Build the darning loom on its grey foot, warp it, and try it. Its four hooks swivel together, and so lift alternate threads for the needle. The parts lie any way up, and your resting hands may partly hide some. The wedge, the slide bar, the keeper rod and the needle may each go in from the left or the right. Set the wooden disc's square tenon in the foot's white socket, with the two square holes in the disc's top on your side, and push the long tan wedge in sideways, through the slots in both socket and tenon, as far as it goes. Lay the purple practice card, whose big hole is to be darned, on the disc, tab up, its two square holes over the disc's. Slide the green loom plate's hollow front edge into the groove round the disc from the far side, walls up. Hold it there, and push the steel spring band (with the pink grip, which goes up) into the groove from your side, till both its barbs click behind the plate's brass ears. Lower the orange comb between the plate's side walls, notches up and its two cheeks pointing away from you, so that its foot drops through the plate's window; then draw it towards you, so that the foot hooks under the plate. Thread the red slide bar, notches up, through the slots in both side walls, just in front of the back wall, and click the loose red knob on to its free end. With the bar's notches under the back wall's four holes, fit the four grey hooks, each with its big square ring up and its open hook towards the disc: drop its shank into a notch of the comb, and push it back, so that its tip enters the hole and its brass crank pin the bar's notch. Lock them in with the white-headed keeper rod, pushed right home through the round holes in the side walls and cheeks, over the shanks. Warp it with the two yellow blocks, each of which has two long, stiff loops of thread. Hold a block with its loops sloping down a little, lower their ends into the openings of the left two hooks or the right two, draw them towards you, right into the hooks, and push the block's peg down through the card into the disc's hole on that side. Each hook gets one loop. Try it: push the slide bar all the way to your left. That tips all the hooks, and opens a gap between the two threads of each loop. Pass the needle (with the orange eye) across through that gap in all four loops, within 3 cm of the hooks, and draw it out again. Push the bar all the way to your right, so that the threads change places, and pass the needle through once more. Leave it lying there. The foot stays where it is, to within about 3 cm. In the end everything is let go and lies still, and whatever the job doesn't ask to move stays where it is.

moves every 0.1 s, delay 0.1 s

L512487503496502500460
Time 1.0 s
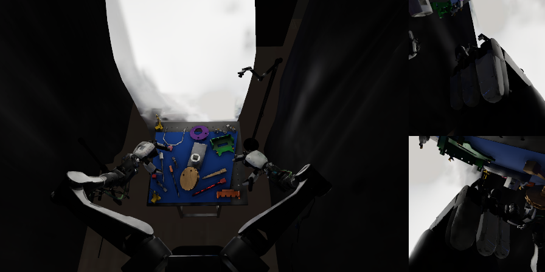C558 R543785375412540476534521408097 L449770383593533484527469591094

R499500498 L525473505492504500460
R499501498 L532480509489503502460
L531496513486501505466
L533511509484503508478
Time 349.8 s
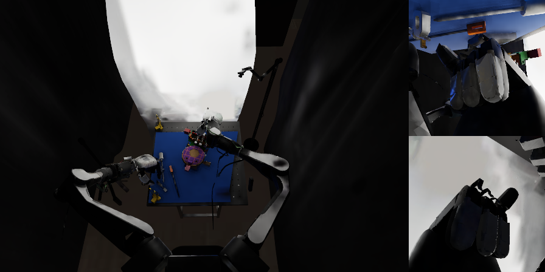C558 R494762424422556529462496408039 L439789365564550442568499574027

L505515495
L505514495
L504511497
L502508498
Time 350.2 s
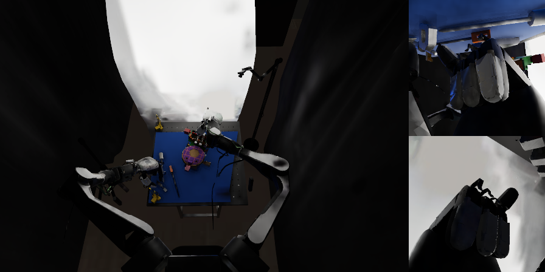C558 R494762424422556529462496408039 L441794364564549441568499574027

L502506499
L501505500
L501503500
hold
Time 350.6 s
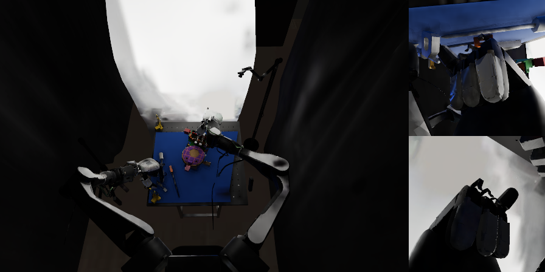C558 R494762424422556529462496408039 L441796363564549441568499574027

L500500500500500501475
L500500500500500501475
L500500500501500500486
L500500500501500500495
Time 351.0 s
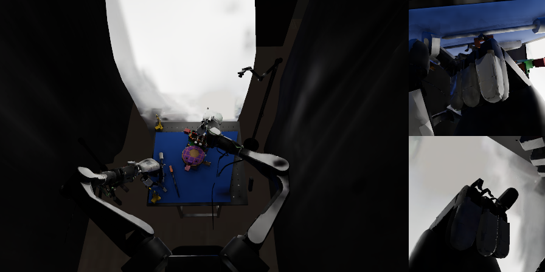C558 R494762424422556529462496408039 L441796363564549441568499573009

L500500500500500500495
L500500500500500500495
L499491501
L499482501
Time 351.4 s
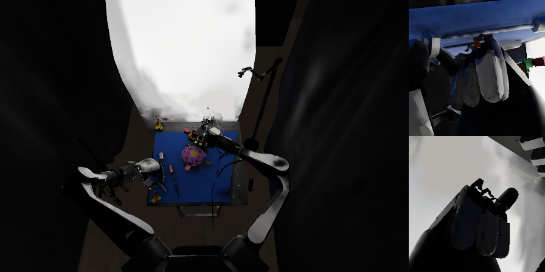C558 R494762424422556529462496408039 L441796363564549441568500574009

L498477502
L498475502
L498484502
L498493502
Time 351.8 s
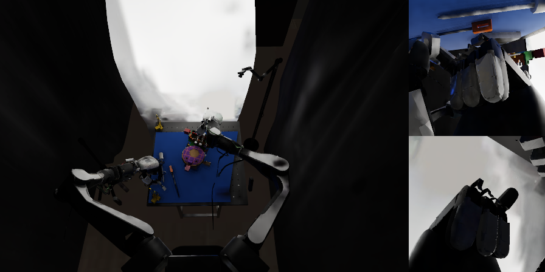C558 R494762424422556529462496408039 L441788363564549441568498573009

hold
hold
hold
R502497486499500502487 L498488508505498499495
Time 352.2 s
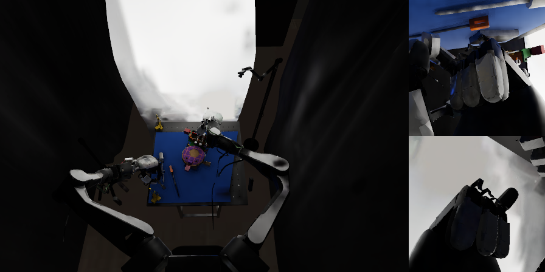C558 R494762424422556529462496408039 L441787364564550442568499574009

R503494471498501505487 L496476517510496499495
R504494471498501505492 L494473518510496499495
R507499471499501504500 L499475523511495500495
R507503468499501505500 L505478528512494500495
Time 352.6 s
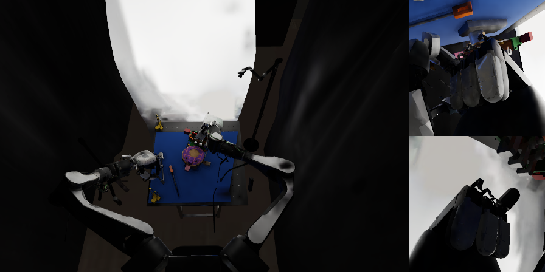C558 R494759414419550529461491408031 L440780370567557452564489576009

R508505466498501504500 L509477529512493499495
R508507465497501504500 L512478528510493499495
R507506466498501504500 L515479528508493500495
R507506466498501504500 L517479528508492500495
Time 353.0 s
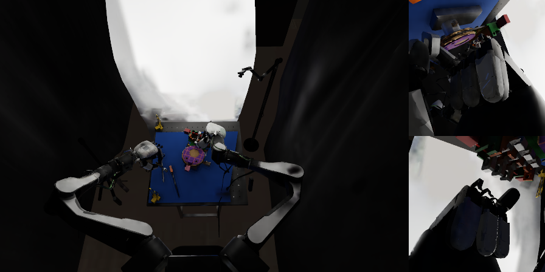C558 R494761401415544529461486409031 L444772382571563467557477579009

R506504478 L512485517505495499495
R506503478499501502500 L519487511500496499495
R504503472498501504500 L527487512499496501495
R505504466498501504500 L535482515500496500495
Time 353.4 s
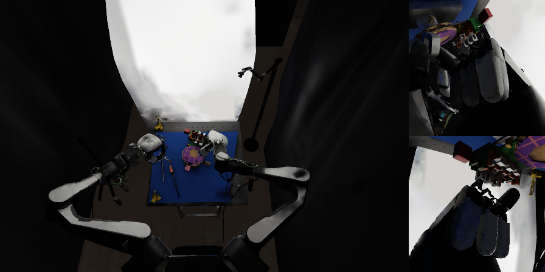C558 R495761391414540530460483410031 L450766389572565475551475583008

R504504477 L525488508
R504503477498500502500 L528492498495500501495
R502502472498501504500 L531494494491500505495
R503503465498501505500 L539491493491501506495
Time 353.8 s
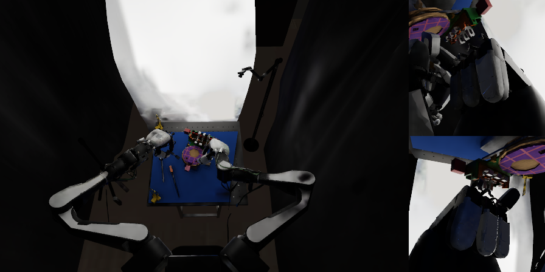C558 R496762381412536531460479411031 L460763390570567474549482586008

R502503476 L530492493495502502495
R499506476499500502500 L527496488493502504495
R495508472499502504500 L525500484490500509495
R494510469498501504500 L525499484491500508495
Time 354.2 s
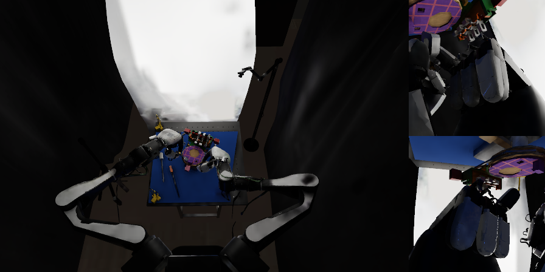C558 R495763372410530533459475412031 L469761386565569467549496587008

R496507480 L525499482492501508495
R498503493 L520501482492499509495
L516503483493498509495
L512502488496500506495
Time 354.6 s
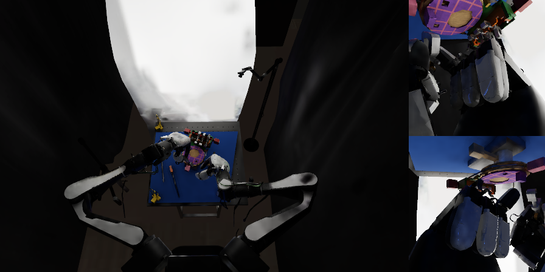C558 R493764366409529531461473412031 L477761379558571461546510588008

L509502491497499505495
L506503492497497504495
L505504492497498505495
L506504492497499504495
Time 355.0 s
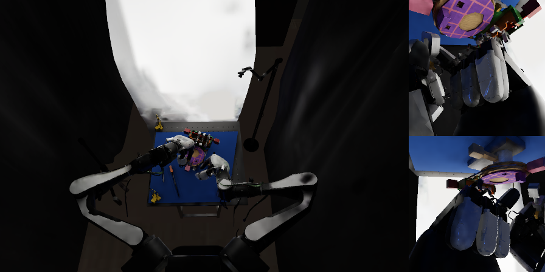C558 R493765366409529531461473412031 L479763376555573459543517589008

L506503493497498503495
L505503493498498503495
L504503494498498504495
L503502495499499503495
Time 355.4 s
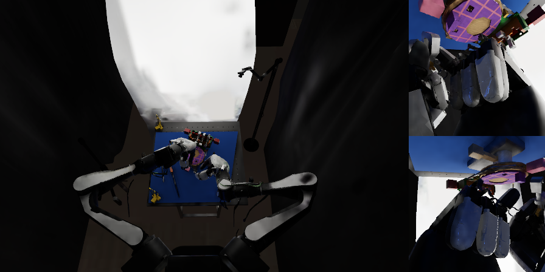C558 R493765366409529531461472412031 L480764373553574459538522590008

L503500498
hold
hold
hold
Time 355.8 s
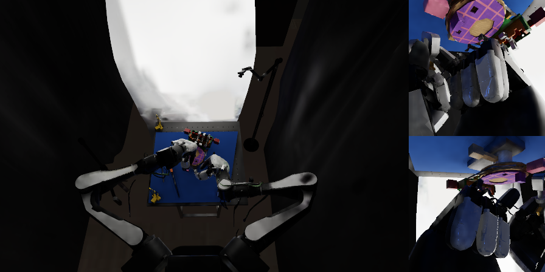C558 R493765366409529531461472412031 L481764372552575459538523590008

hold
R496506501500500499500
R492511503
R491510502
R492509500
R493507500500499499500
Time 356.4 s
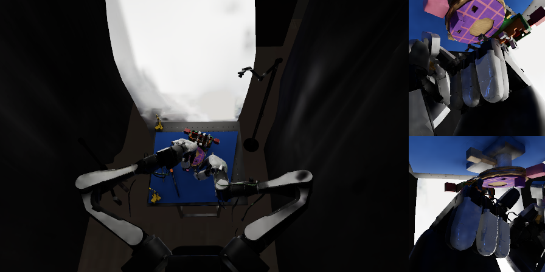C558 R491768367410529531461473412031 L481764372552575459538523590008

R494508499
R495505499
R495505499
R495505501
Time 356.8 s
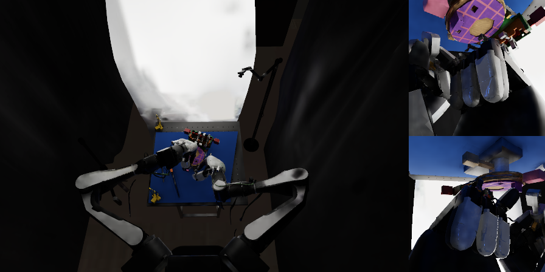C558 R489770367410530531461473412031 L481764372552575459538523590008

R496504501
R497503500
R497503499
R498503499
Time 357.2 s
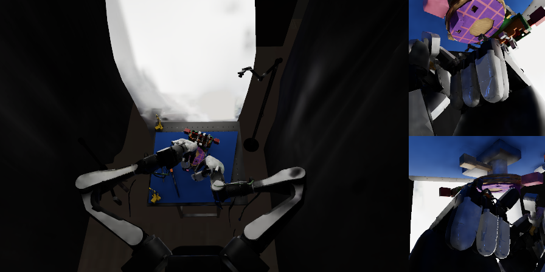C558 R488772367410530531461473412031 L481764372552575459538523590008

hold
R500500500501500500471
R500500500501500500471
R500500500500500499485
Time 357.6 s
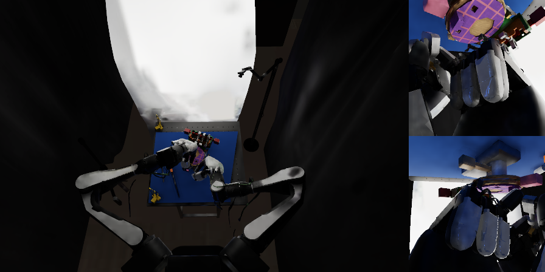C558 R487772367410530531461474412012 L481764373552575459538522590008

R501500500500500499491
R500500500500500500492
R501500500500500500492
hold
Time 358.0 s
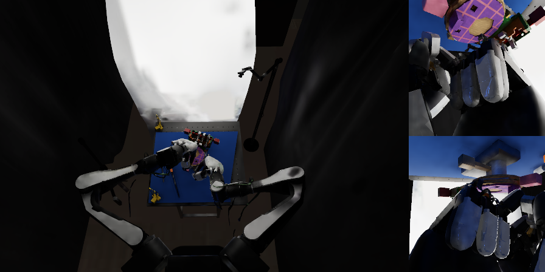C558 R487772367410530531461474412011 L481764373552575459538522590008

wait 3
L500500500499500500524
L500500500499500500524
L500500500500500500518
L500500500500500500511
L500500500500501500507
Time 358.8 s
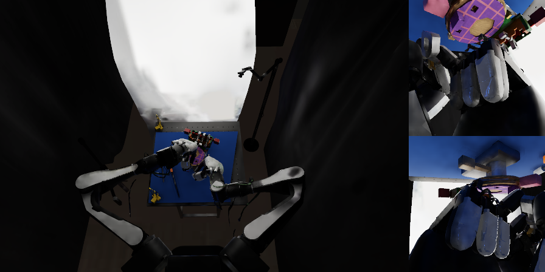C558 R487772367410530531461474412011 L481764372552574459538523590022

L500500500500500500506
L500500500500500500505
L499500500500500500505
L499488503
L498476507
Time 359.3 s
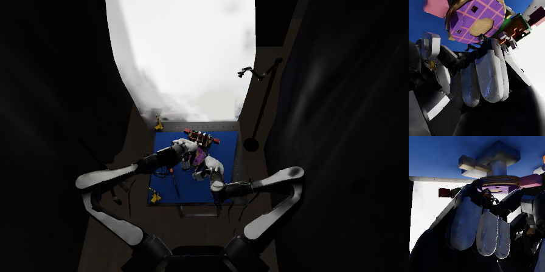C558 R488772367410530531461474412011 L481763372552574457539524589023

L498469511
L498468511
L499481506
L501493503
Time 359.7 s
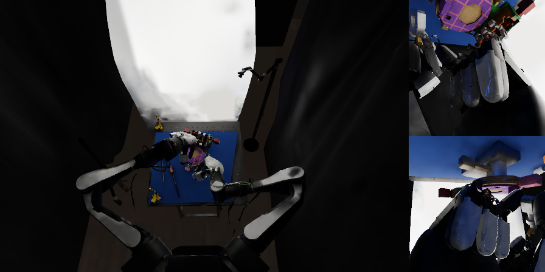C558 R488772367410530531461474412011 L480752376553575459538522590023

hold
hold
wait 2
R500503500494500506492 L499494504497495495512
R500505499489501512492 L498487507495489491512
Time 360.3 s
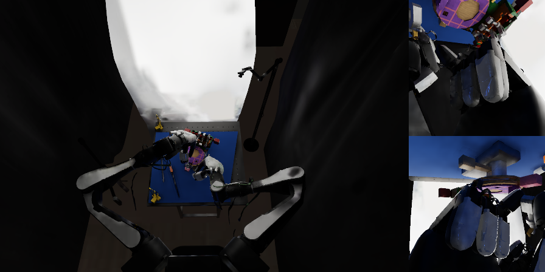C558 R487772367409528530463470412011 L480752376554573458537524590026

R504504501486501513492 L497486513494486489510
R506503503486501513492 L495489515494486489507
R506500505486502514492 L496492516494486489506
R506498505487502514492 L496493517494486489505
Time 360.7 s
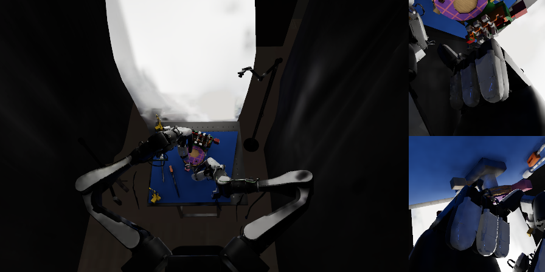C558 R486773366404514525471447420011 L480747381572559464523528593031

R506497506486502514492 L497495517494486489505
R505496506486502514492 L498496517494486489505
R505494507486502514492 L498499515494487489500
R504494506486501514492 L499501514494487489500
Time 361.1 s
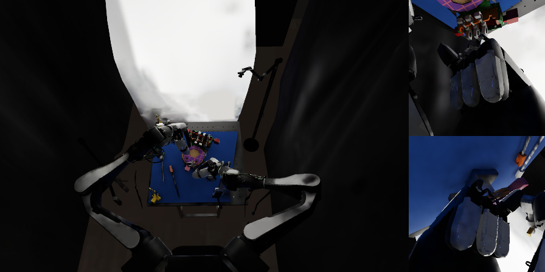C558 R487771367403500525483427433011 L480745387586544475510534594032

R504493506486502515492 L500504512493486489500
R503492507486502515492 L501506510493486489500
R503492507486502514492 L504510504494487489500
R503491507486502515492 L506513501494487490500
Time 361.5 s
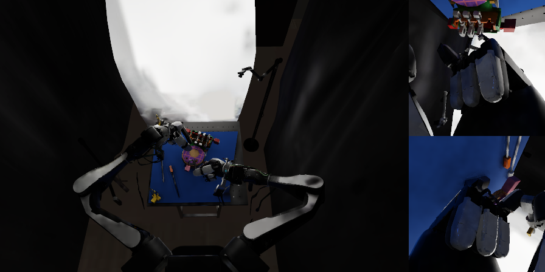C558 R488769368405486528498414449011 L482747391596526490498543590032

R502491507486502515492 L503510498497494495500
R502490508486503515492 L500505497
R501490509487504514492
R501491509487504513492
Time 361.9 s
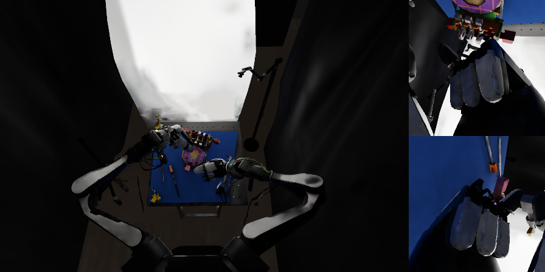C558 R489765369409473531515408465011 L483749390598521495495547588032

R500492508487503513492
R500492509486504514492
R500491508484504515492
R500491507482503515492
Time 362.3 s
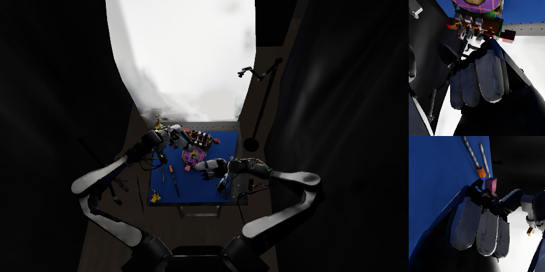C558 R489762371415462537532408478011 L483749390598521495495546588032

R499492506482502515492
R499493505484501515492
R499494504484501515492
R499494503484501515492
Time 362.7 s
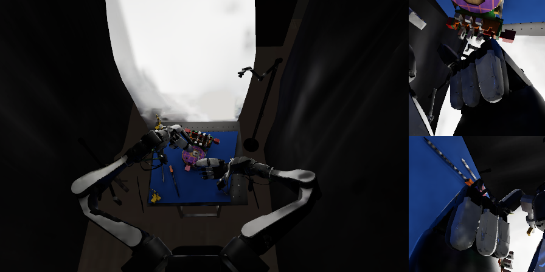C558 R490758373425454548550414496011 L483749390598521495495546588032

R498494502484500515492
R498494501485500514492
R498497500491499509492
R498498500491499509492
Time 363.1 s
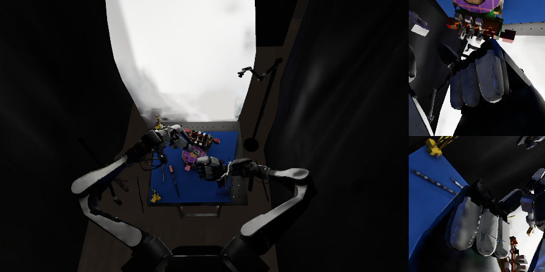C558 R490755374434451557565424510011 L483749390598521495495546588032

R498496501488500513492
R498496500485500515492
R497497499485500515492
R497498499485500515492
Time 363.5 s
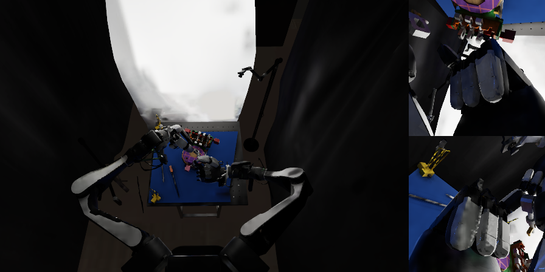C558 R490753375444450566578440520011 L483749390598521495495546588032

R497499499485500515492
R497501498491499510492
R497502497496499504492
R498501499
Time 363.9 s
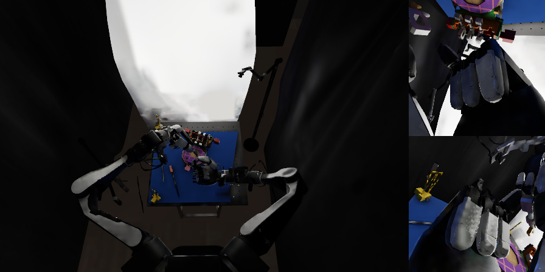C558 R489753374451451572585454527011 L483749390598521495495546588032

hold
hold
L504505498
L507509496
L507509494
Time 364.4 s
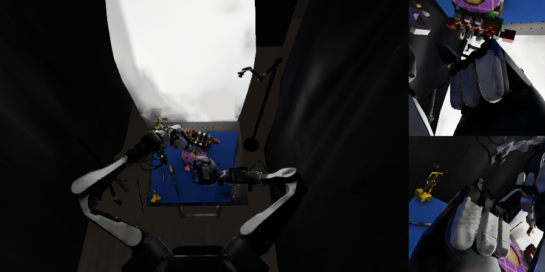C558 R489753375451451572585454527011 L484751390598521495494546589032

L506507495
L506507496
L505507496
L504504496
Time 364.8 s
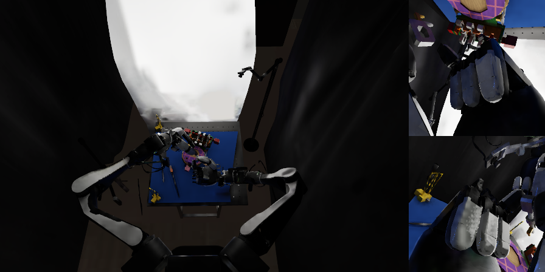C558 R489753375451452572585455527011 L485753388598521495494546589032

L504504496
L505505496
L505505496
L504504497
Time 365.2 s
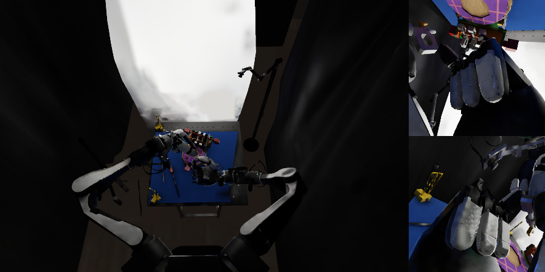C558 R489753375451452572585455527011 L486755387598521495494546589032

L503503499
L502502499
L501500500500500500467
L501500500500500500467
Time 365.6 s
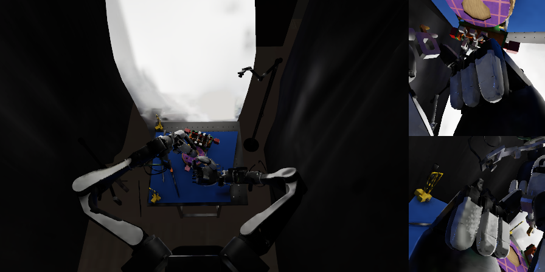C558 R489753375451452572585455527011 L487756387598522495495546589023

L501500500500500500480
L501500500500500500483
L501500500500500500483
L501500500500500500483
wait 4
R500501500500500500523
R500501500500500500523
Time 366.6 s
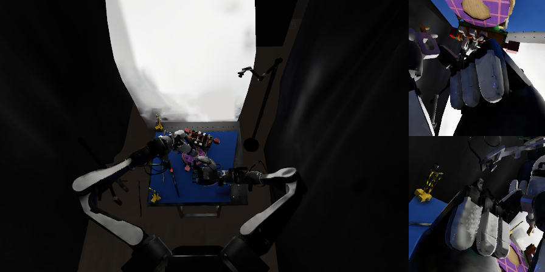C558 R489753375451452573585455527012 L487756387597522495494546589021

R500500500500500500518
R500500500500500500512
R501500500500500500508
R501500500500500500507
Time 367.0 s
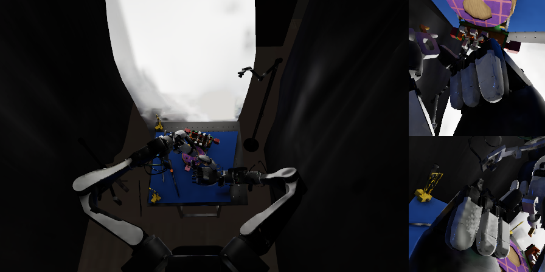C558 R489753374451452572585455527024 L487756387597522495495546589021

R500500500500500500506
R500500500500500500505
R506508498500500500505
R510514495500500500505
R510518495500500499505
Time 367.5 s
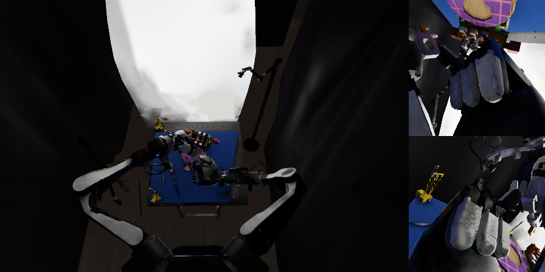C558 R491755374451451572585455527025 L487756387597522495495546589021

R505512497500500499505
R504508497500500500505
R505508497500500501505
R505509497499500500505
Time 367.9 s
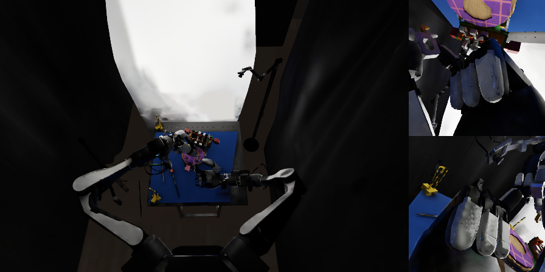C558 R494759372451451572585455527025 L487756387597522495495546589021

R504509497499500500505
R504507497500500500505
R504507498
R504507498
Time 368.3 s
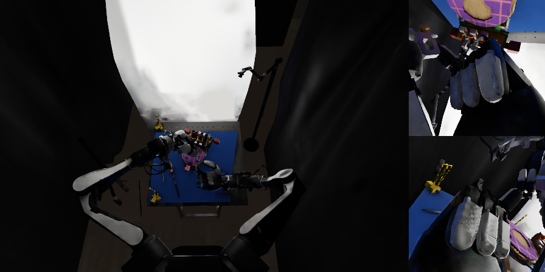C558 R495762371451452573585455527025 L487756387597522495495546589021

R503505498
R501503499
hold
hold
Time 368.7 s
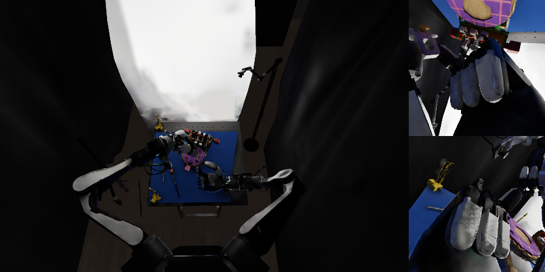C558 R496763371451452573585455527025 L487756387597522495495546589021

hold
R502499496508499499500 L496495507503505505490
R503497493516499498500 L492491514507509509490
R503494494518499497500 L494491525509510509490
R501491495519499496500 L497496529509510510490
R501489497520499496500 L501502534509510510490
